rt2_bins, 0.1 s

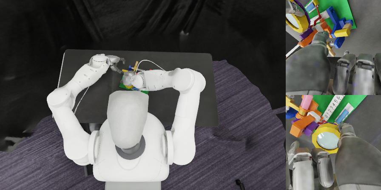R 437 19 119, 37 -12 -92, -35 -94 -2, 71, tips -49 -59 201, -46 -144 198, -17 -77 100, 3 -78 93, 23 -84 83. L 547 84 112, -16 -34 -93, 99 -11 -13, 65, tips -52 59 201, -51 135 201, -20 75 101, 1 77 96, 18 80 85. Camera -9 -42 1240, 30 -2 -95, -2 -100 1

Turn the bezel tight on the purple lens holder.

0 127 128 128 128 128 118 82 128 128 128 128 128 128 128 128 128 128 128 128 128 128 128 128 128 128 128 128 128 75 128 128 128 128 128 128 128 128 128 128 128 128 128 128 128
